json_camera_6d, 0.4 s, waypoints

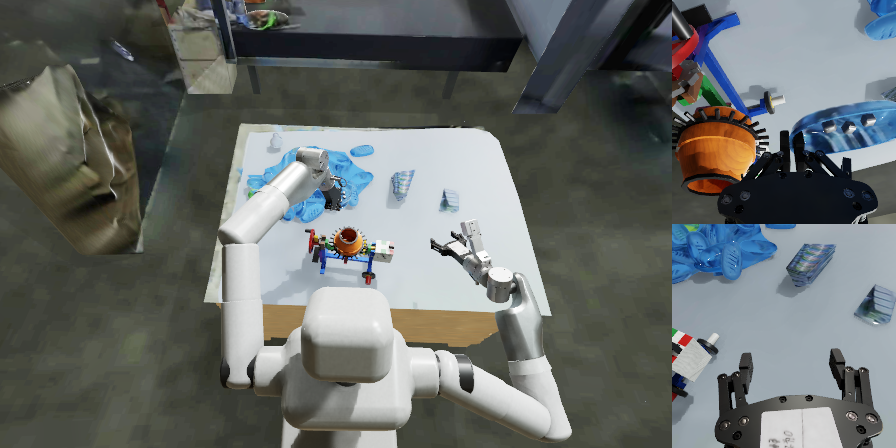R 350 48 1147, -33 -46 82, 93 -29 21, 69. L 5 -58 1219, 27 50 82, 37 -84 39, 4. Camera 1243, 1 -51 -86
{"right": {"position": [0.350, 0.048, 1.147], "rotation": [-0.146, -0.837, -0.527, 0.934, -0.292, 0.205], "gripper": 0.069}, "left": {"position": [0.005, -0.058, 1.219], "rotation": [-0.888, -0.201, 0.414, 0.373, -0.842, 0.390], "gripper": 0.004}}

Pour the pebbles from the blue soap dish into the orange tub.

{"right": {"position": [0.350, 0.048, 1.148], "rotation": [-0.145, -0.837, -0.528, 0.934, -0.292, 0.205], "gripper": 0.070}, "left": {"position": [0.055, -0.045, 1.137], "rotation": [-0.961, 0.033, 0.273, 0.086, -0.906, 0.415], "gripper": 0.000}}
